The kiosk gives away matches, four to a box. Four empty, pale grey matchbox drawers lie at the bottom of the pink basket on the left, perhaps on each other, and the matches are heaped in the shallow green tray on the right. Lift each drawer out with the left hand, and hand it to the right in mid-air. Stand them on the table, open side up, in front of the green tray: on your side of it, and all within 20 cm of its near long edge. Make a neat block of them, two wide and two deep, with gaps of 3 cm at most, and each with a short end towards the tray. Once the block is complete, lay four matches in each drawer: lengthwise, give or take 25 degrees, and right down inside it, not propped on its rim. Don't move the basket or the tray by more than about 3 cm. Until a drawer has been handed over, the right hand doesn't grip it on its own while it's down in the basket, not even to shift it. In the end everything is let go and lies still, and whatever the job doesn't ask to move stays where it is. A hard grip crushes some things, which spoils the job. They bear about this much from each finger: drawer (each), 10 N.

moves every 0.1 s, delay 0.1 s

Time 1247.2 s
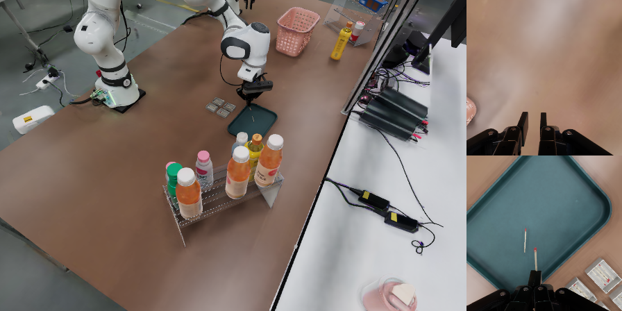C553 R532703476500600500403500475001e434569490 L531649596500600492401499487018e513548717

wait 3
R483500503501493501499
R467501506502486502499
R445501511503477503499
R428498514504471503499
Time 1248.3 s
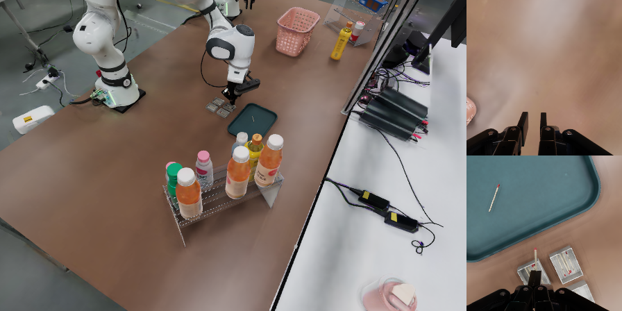C553 R510707482493600504420496441001e426563490 L531649596500600492401499487018e513548717

R422495512506472500499
R434502511506477500499
R454509507504485499499
R472515505504492499499
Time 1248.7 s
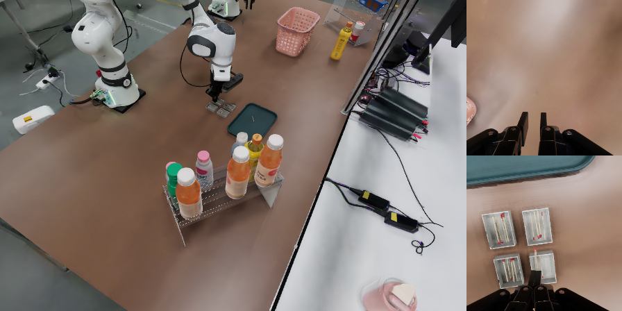C553 R490708485489599505439497421001e416557490 L531649596500600492401499487018e513548717

R484513504503496499499
R490511503503498499499
R493510502503498499499
R494510502503498499499
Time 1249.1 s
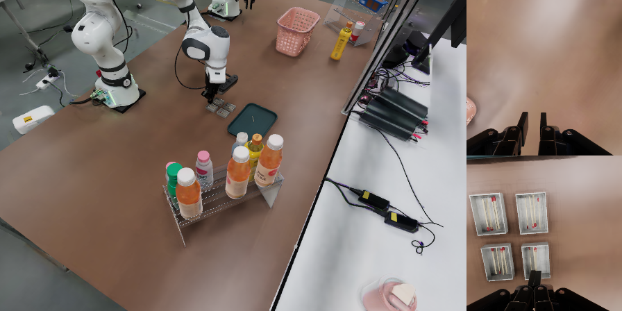C553 R486711486489599505442498418001e416557490 L531649596500600492401499487018e513548717

R494508502503499499499
R494507502503499499499
R494504502503499499499
R494503502503499499499
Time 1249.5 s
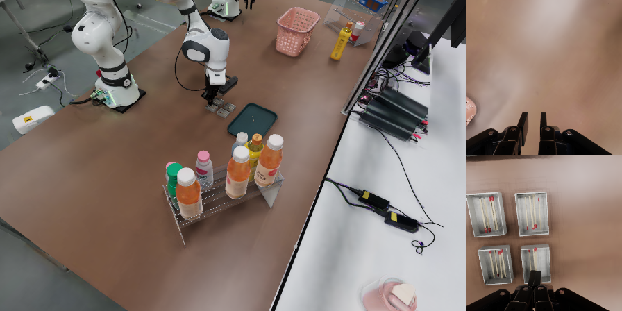C553 R486714486489599505443498418001e418558490 L531649596500600492401499487018e513548717

R494502502503499499499
R494501502
R493501502
R493501502
R494501501
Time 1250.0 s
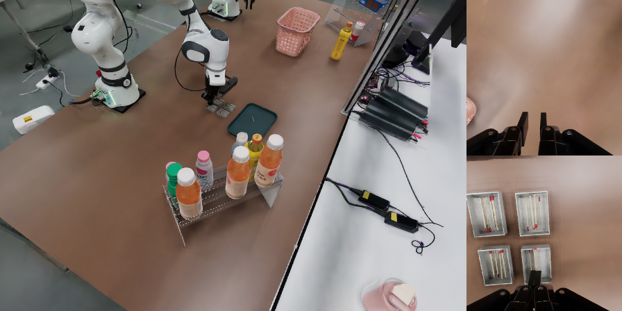C553 R486714486489599506443499418001e418558490 L531649596500600492401499487018e513548717

R495500500
R497499500
R499498501
R500497501
